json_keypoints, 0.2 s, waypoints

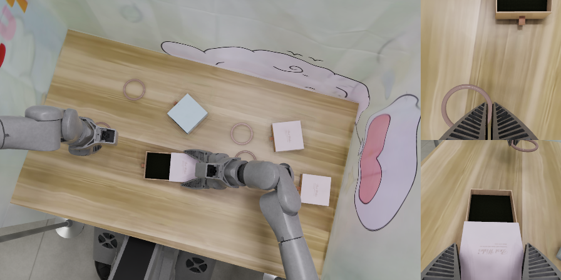R 433 -87 40, -7 68 -73, 98 17 6, 92. L 437 190 77, -2 4 -100, -98 -18 1, 6. Camera 388 -177 1198, 13 4 -99, 25 -97 0
{"right": {"points": [442.3, -168.5, 127.7, 378.4, -96.9, 36.6, 488.3, -77.3, 43.4]}, "left": {"points": [438.6, 184.9, 197.1, 424.1, 187.2, 77.3, 449.5, 191.8, 77.1]}}

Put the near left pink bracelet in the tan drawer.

{"right": {"points": [442.3, -168.5, 127.8, 379.8, -96.5, 36.8, 486.8, -77.5, 43.4]}, "left": {"points": [431.2, 139.6, 228.7, 417.3, 149.2, 109.3, 439.6, 149.4, 108.8]}}
